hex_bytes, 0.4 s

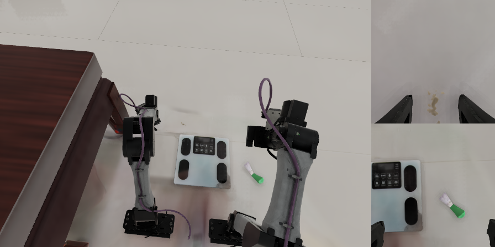R 284 613 332, 4 88 48, 99 1 -11, 90. L -186 916 578, -26 90 36, 82 1 57, 41. Camera 931, 2 84 54, 100 -2 0

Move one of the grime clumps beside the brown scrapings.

80080080080080080000071F7C488182C74082B8CE
